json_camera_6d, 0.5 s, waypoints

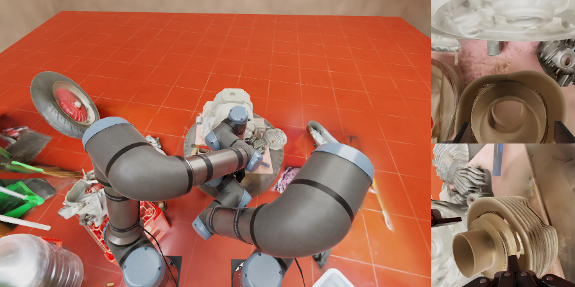R 66 93 1023, 25 -6 97, -25 96 12, 0. L 91 31 1062, 1 45 89, 100 2 -3, 87. Camera 1183, 0 -64 -77
{"right": {"position": [0.066, 0.093, 1.023], "rotation": [0.937, 0.269, -0.225, -0.246, 0.962, 0.121], "gripper": 0.000}, "left": {"position": [0.091, 0.031, 1.062], "rotation": [0.034, -0.892, 0.452, 0.999, 0.025, -0.027], "gripper": 0.087}}

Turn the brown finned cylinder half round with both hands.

{"right": {"position": [0.066, 0.095, 1.028], "rotation": [0.937, 0.268, -0.224, -0.247, 0.962, 0.120], "gripper": 0.000}, "left": {"position": [0.090, 0.036, 1.070], "rotation": [0.035, -0.890, 0.454, 0.999, 0.026, -0.025], "gripper": 0.087}}
